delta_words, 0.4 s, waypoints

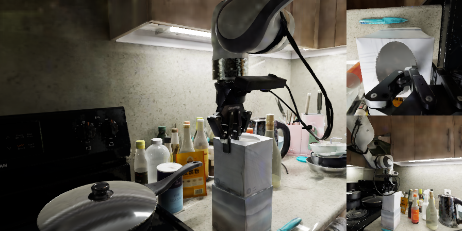R 143 155 550, 3 100 2, -83 3 -55, 26. Camera 396, 0 13 99, 100 3 0

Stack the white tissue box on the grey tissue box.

R right 2 up 1 near 1 tipaway 0 close 1
